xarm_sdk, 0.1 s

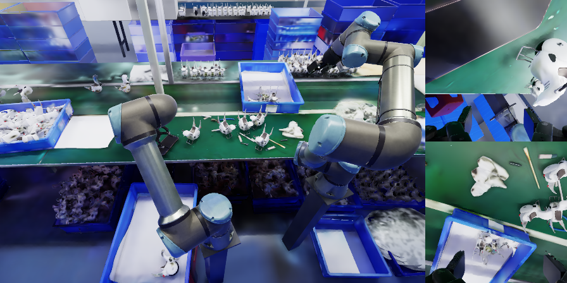R 374 -364 425, 48 1 -88, 1 100 1, 87. L 534 357 82, -45 -78 -42, 58 -62 53, 62. Camera -342 450 927, 66 -26 -71, -37 -93 0
right.set_servo_cartesian([374.1, -364.0, 424.9, 179.2, 28.5, 179.0])
right.set_gripper_position(849)
left.set_servo_cartesian([534.3, 357.3, 81.5, 128.7, 47.4, 0.4])
left.set_gripper_position(600)

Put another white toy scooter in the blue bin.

left.set_servo_cartesian([574.5, 329.7, 96.9, 118.7, 39.9, -12.2])
left.set_gripper_position(602)
